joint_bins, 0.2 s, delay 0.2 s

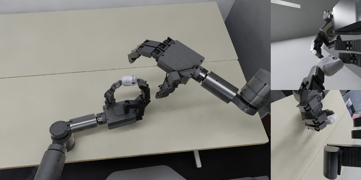R joints -64 72 -150 120 156 32 56, 447 -61 253, 0 42 -91, -97 -24 -10, 121, tips -61 -30 152, -103 -170 146, -75 -186 143, -6 -90 64. L joints -100 -93 -79 63 -92 -69 83, 468 19 187, 63 -5 77, -23 -97 13, 43, tips -57 84 127, -68 144 127, -38 151 126, -11 105 32. Camera 58 47 887, 48 -6 -88, -12 -99 0

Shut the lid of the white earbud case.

130 120 131 130 132 125 131 255 128 128 128 128 128 128 128 128 128 128 128 128 131 129 128 133 128 128 115 84 128 128 128 128 128 128 128 128 128 128 128 128
